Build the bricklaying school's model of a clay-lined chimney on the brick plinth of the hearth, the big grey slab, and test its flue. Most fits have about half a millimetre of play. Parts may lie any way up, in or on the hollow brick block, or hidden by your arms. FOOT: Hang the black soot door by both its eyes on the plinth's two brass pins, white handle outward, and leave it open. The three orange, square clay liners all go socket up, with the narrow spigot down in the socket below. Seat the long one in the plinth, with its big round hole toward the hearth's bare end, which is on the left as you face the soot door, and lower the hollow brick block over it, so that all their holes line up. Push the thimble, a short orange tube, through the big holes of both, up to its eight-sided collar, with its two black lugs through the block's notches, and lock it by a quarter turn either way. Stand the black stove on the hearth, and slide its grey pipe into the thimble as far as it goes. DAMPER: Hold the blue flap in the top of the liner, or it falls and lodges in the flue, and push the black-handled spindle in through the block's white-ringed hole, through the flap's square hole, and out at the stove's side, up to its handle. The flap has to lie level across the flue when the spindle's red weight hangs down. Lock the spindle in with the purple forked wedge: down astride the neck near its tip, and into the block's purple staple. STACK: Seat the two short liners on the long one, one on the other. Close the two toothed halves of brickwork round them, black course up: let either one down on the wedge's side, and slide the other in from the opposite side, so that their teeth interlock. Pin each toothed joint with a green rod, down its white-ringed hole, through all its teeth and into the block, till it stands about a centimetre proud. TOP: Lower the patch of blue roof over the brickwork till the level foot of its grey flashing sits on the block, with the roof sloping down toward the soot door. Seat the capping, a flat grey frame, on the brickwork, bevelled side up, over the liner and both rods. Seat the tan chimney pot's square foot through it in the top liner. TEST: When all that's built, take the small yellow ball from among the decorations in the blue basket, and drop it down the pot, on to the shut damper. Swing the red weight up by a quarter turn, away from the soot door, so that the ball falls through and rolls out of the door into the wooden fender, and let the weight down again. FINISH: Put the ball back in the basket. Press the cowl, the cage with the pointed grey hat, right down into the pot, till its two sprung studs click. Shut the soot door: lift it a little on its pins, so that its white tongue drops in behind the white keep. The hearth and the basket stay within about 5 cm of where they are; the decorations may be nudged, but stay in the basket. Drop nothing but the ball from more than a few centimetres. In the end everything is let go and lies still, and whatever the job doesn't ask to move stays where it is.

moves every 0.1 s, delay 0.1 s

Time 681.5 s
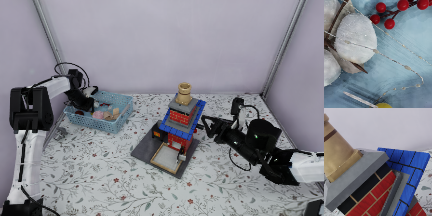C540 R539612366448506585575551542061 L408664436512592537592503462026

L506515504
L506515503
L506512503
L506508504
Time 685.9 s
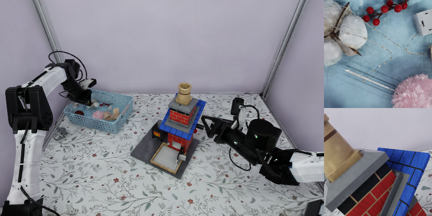C540 R539612366448506585575551542061 L410651433515593534592500461018

L494480499503501501504
L494481501504501501500
L494482501504501501500
L495483501504501501490
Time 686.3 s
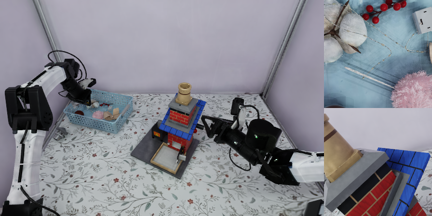C540 R539612366448506585575551542061 L409650433515593533592499461018

L496485501504500501490
L499489501503500500504
L501497500
L501506500
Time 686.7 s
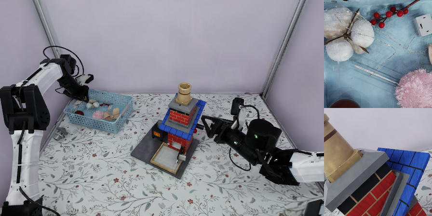C540 R539612366448506585575551542061 L408644433514592537592502461018

L501510500498500500490
L501510500
L501509500498500500504
L501509500
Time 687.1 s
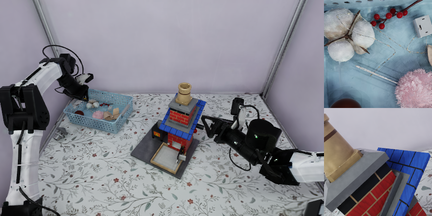C540 R539612366448506585575551542061 L408643433514591538592502461018

L501509500
L501509500499500500490
L501509500
L501508500499500500504
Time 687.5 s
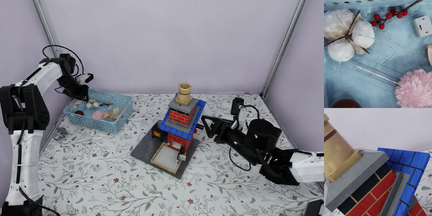C540 R539612366448506585575551542061 L408644433514592538592502461018

L501504501
L500502501
L500502501500500500490
hold
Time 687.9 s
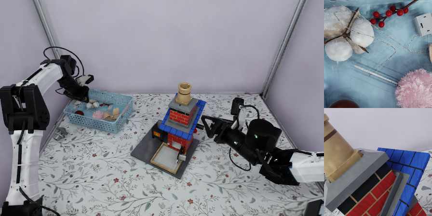C540 R539612366448506585575551542061 L408645433514592537592501461018

L500502500499500500504
hold
hold
L500496500500500500490
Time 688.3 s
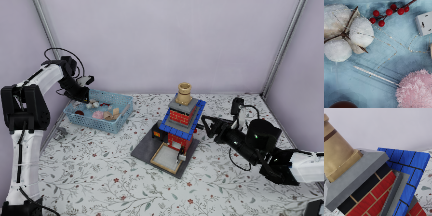C540 R539612366448506585575551542061 L408647433514592536592501461018

L500494500
L500494500501500500504
L500496499
L500497499
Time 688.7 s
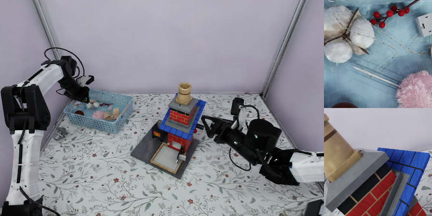C540 R539612366448506585575551542061 L408646434514592537592501461018

L500497499500500500490
L500497499
L500497500500500500504
L500497500
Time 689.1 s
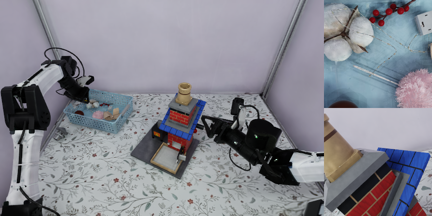C540 R539612366448506585575551542061 L408646433514592536592501461018

L500497500
L500500500500500500490
hold
L500500500500500500504
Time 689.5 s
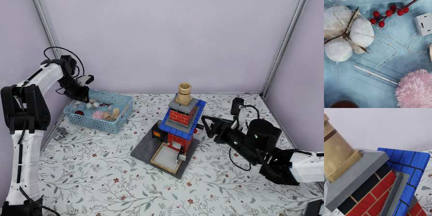C540 R539612366448506585575551542061 L408645433514592536592501461018

L506495500502499499500
L511490501504498498500
L520478497506497497490
L528462493508496497490
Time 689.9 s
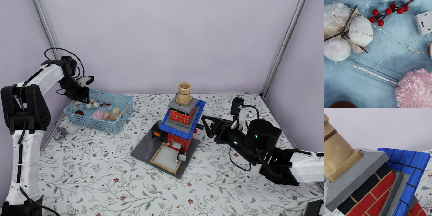C540 R539612366448506585575551542061 L408647433514592535592500462018

L538442489512496496504
L543431486514496496500
L544431483514496496500
L542437482513495496490
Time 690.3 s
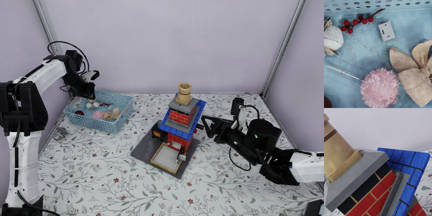C540 R539612366448506585575551542061 L421634428517589542592500461018

L541444482512494496490
L539449481511493496504
L539449482511493496500
L540447482512493496500
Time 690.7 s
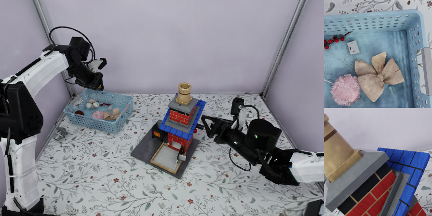C540 R539612366448506585575551542061 L436617421521584550592500461018

L540446482512493497490
L540445483513493496490
L540442483514492496504
L539441481515492495500
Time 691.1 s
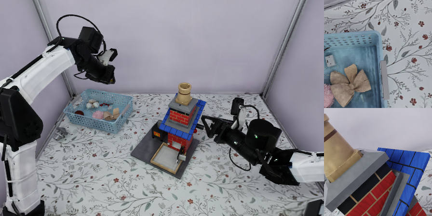C540 R539612366448506585575551542061 L452604415524578558592501461018

L540441480516491495500
L541442480516491495490
L543444481517491494490
L544446482517491493504
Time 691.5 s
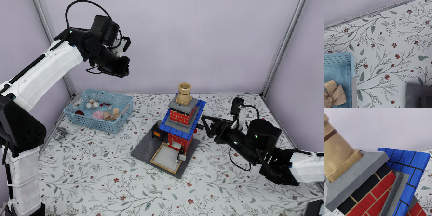C540 R539612366448506585575551542061 L469589408527569567592502461018

L539460487515491493500
L535471492513491494500
L532481497511491495490
L522487505509491495490
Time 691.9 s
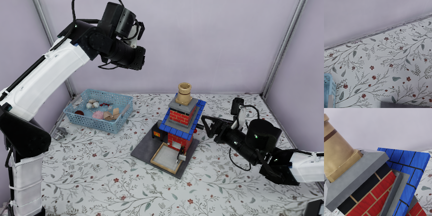C540 R539612366448506585575551542061 L485576399531557576592502461018

L524486504511492494504
L527484501512493493500
L536480497514494491500
L529486500511494492490
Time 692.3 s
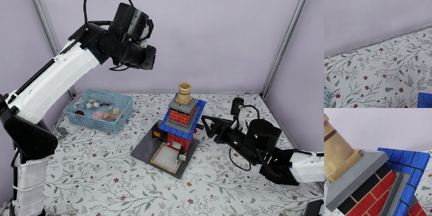C540 R539612366448506585575551542061 L493573396531551580593502463018

L531492500510494492490
L532496500510494492504
L532497499510493492500
L538503494510495493500
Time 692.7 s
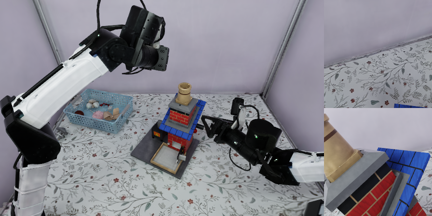C540 R539612366448506585575551542061 L503570392534543584593500462018

L541507492510495492490
L531508498508495493490
L528512499508495494504
L525512499507495494500
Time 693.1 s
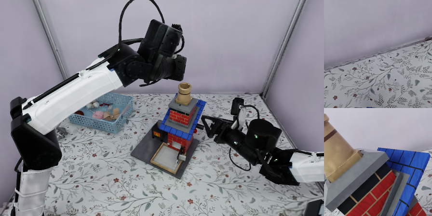C540 R539612366448506585575551542061 L515573386537536585592500460018

L519513501506495495500
L514512501505495495490
L511513501504496495490
L508515502503496496504
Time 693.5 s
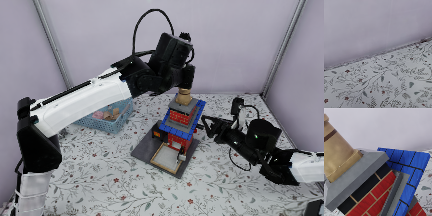C540 R539612366448506585575551542061 L521578385538534586592500460018

L504507503503496496500
L501500503503495495500
L499498503504495495490
L497503503503495496490
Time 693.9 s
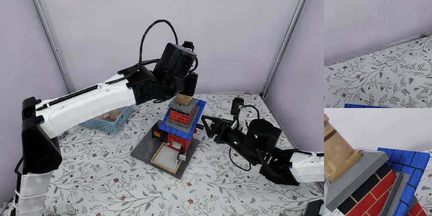C540 R539612366448506585575551542061 L523583384538534586591501459018

L497505502502495497504
L496498501503496496500
L495493501503496495500
L494495501503496496490
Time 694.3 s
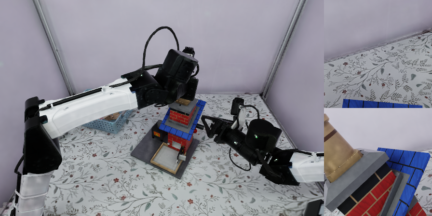C540 R539612366448506585575551542061 L523588385537536586592503460018

L494491501503496496490
L493490500503496496504
L493491500503496496500
L493490500503496496500
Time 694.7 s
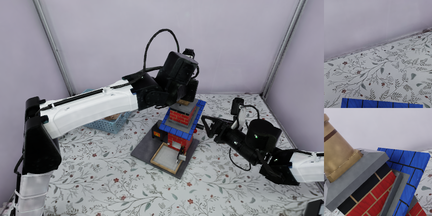C540 R539612366448506585575551542061 L523589385537536586592503460018

L493490500503496497490
L493490501502496497490
L494491501502496497504
L495491500502497497500
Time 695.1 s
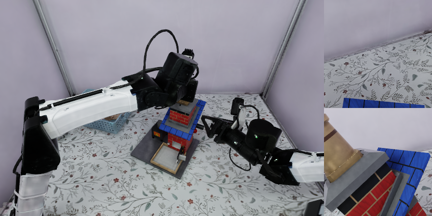C540 R539612366448506585575551542061 L523589385536535587592503461018

L497492500502498497500
L499494500501499497490
L501496500
L502500500500500500504
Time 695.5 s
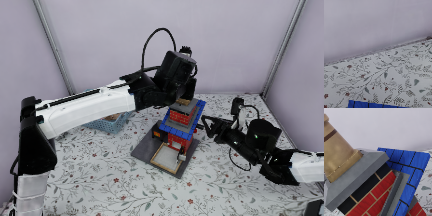C540 R539612366448506585575551542061 L521586385534533588593501464018

L502501500
L502501500
L502501501500501500490
hold
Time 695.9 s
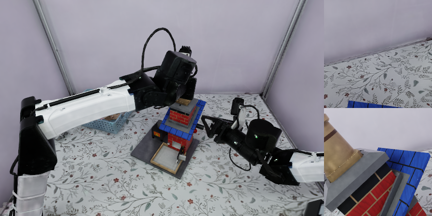C540 R539612366448506585575551542061 L521586385534532588593500464018

L501501501500501500504
L502501500
L502501500
L502501500500501501490
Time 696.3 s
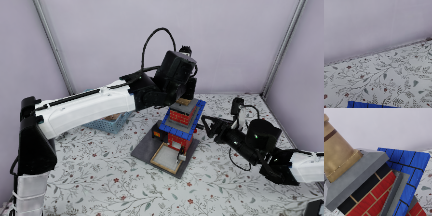C540 R539612366448506585575551542061 L521586385534532588593500464018

L501501500
R499503498496499502500 L502502500499501501515
R497506497492497504500 L502502500499501501515
R497506496488495508490 L501501500499501501512
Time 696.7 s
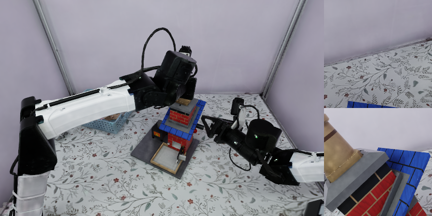C540 R539612366448506585575552542061 L522586385534532588593500464026

R497503495485493511490 L501503500
R499498495485492515483 L498505498499500503500
R500494496485492518489 L496506496498499504500
R499495496485492519483 L493503490497499506500
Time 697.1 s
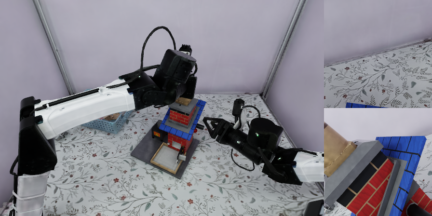C540 R539613365444511582567564538045 L522585384535532588593500463032

R499498496484491519489 L489498487496499507500
R499503495484491519483 L487488480495502507500
R499507494484490519489 L485482476493504507500
R500513493484490518483 L481476472492507504500
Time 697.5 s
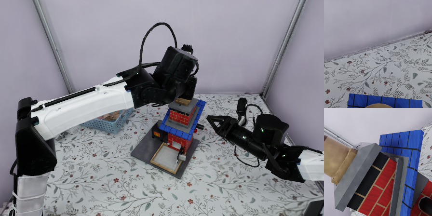C540 R540612365437511577552579532025 L521584381535537586592504461032

R500516492485490518489 L478471469492509501500
R500518493485490519489 L475481468492510499500
R499519494486490519495 L474485468493510496500
R500519494486490519491 L475505471494509497500
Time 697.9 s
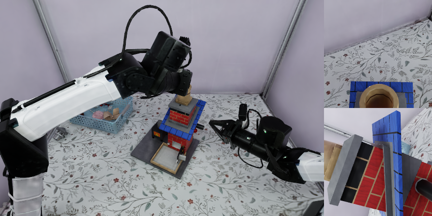C540 R542617365431511572537590521006 L516577373542542581588503453032

R501516493487490518496 L478525475493508499500
R499508493492491515500 L488527484495506499500
R499506493493492514500 L494531488496505499500
R499507493493492514500 L496532490497505498500
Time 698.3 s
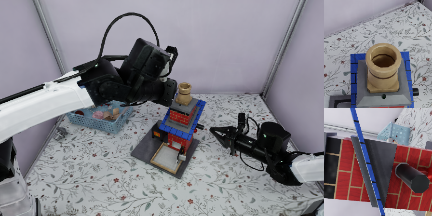C540 R543623365426510566523597510000 L508582365547548574584501446032

R501510494492493513500 L493533490497504498500
R503513495491493512500 L492531490498504497500
R503512494491493512500 L493529491499503496500
R503511494491493511500 L492531491499503497500
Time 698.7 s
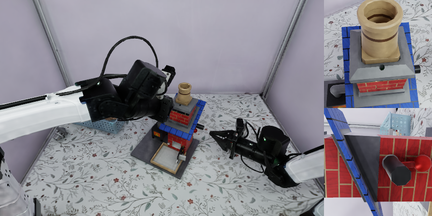C540 R544628364422509562512599502000 L506596362548553569582501442032

R502514496491495510500 L493534492499503497500
R502515498491496508500 L494535493499503497500
R502516499491497507500 L495533493499503497500
R499515500492498505500 L495533494499503497500
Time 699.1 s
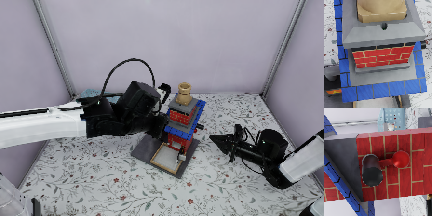C540 R545634365420509559505599491000 L503609359549557566580500440032

R496514501494499503500 L495533495500503497500
R494512501495499502500 L495529495500503497500
R493507502498498501500 L496531496500503497500
R491500503 L496532496501503497500
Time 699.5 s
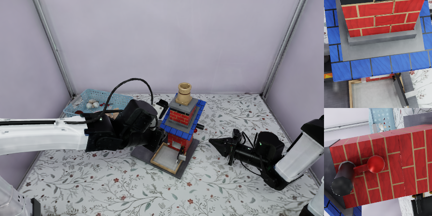C540 R545640366420513558503598483000 L501622356550559563578500438032

R490496503502497502500 L496529497501502497500
R491495502502498502500 L495531497500502498500
R494497501 L496532497500502498500
R496497500 L496534497
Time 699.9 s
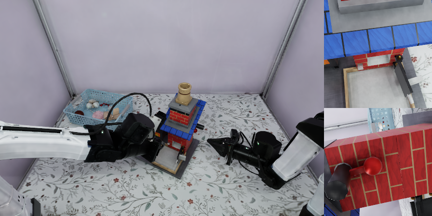C540 R544640366419512557503598483000 L499632354552560561577499436032

R496497501 L493537497499502501500
R497497501 L494534498499501503500
R497497501 L494530498499501503500
R498498501 L493527499499501503500
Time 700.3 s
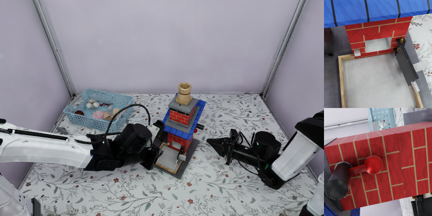C540 R543640366419512557502599483000 L498640353552561559576498435032

L492525498499501503500
L493521499
L493519499499500503500
L492518499499500503500
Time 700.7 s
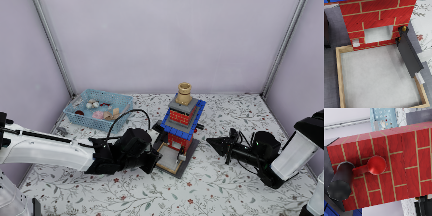C540 R543639366419511557502599484000 L497644352552562559575499434032

L491520499498499504500
L490522498498499504500
L490522498498499505500
L490520498498499504500
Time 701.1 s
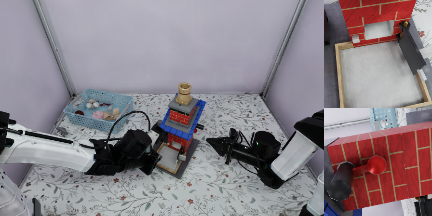C540 R543639366419511557502599484000 L496646352551563558575499434032

L491517499499499503500
L492515499499499503500
L492514499499499503500
L493512500
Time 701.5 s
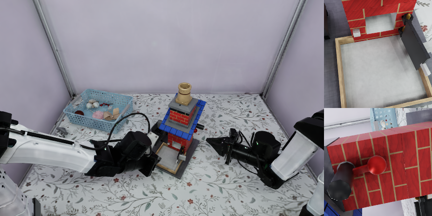C540 R543639366419511557502599484000 L496648352551564558575500434032

L493513500
L494511500
L495508501
L498502502
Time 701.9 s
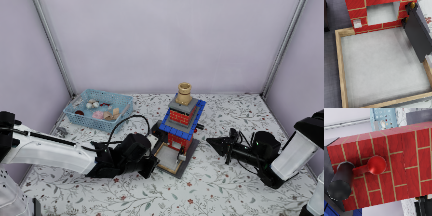C540 R543639366419511557502599484000 L495651351549566557575501434032

L499499502
L499499502
L499499502
L499499502
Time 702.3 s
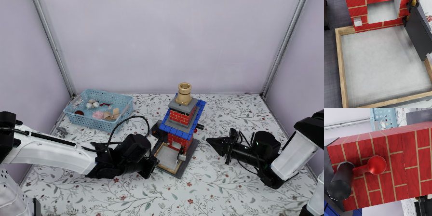C540 R543639366419511557502599484000 L494651351549566557575501434032

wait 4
R499500502
R498501503499501500500
R494502506
R491504507
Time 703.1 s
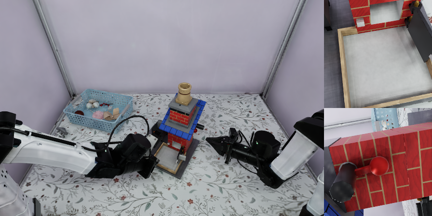C540 R542639367418510557501599484000 L494651352549566558576501435032

R490505510497502499500
R490505511497502499500
R490506511497503499500
R490509511497503499500
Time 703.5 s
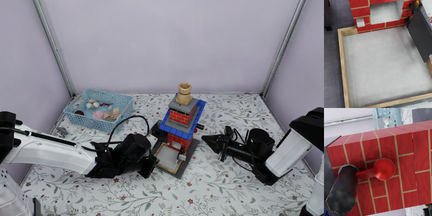C540 R538638369417509556501599485000 L494651352549566558576501435032

R490511511496503499500
R490509512497503499500
R491506512498503498500
R490505511499502498500
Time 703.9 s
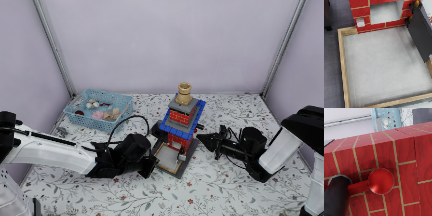C540 R534639372417509555500599484000 L494651352549566558576501435032

R492506509500502497500
R493508509501501496500
R495509507506500494500
R496507507510499491500
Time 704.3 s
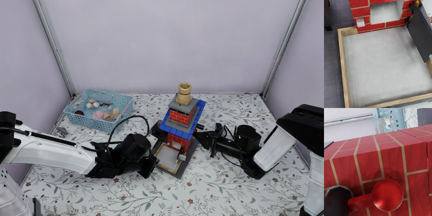C540 R530639374417509555501599485000 L494651352549566558576501435032

R499506507517498488500
R501504507521497486500
R504505508524497485500
R505506507526496484500
